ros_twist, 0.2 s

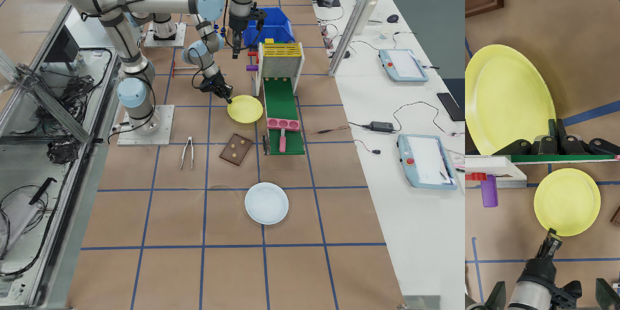R 443 -235 331, -11 3 -99, -2 -100 -3, 88. L 416 -252 43, 46 -26 -85, -73 42 -53, 4. Camera 427 -1124 998, 0 50 -87, 100 -1 -1

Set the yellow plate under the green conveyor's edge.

right_twist: {linear: {x: 0.000, y: 0.000, z: 0.000}, angular: {x: 0.00, y: 0.00, z: 0.00}}
right_gripper: {position: 0.088}
left_twist: {linear: {x: 0.234, y: -0.003, z: -0.038}, angular: {x: -0.07, y: -0.13, z: 0.01}}
left_gripper: {position: 0.000}
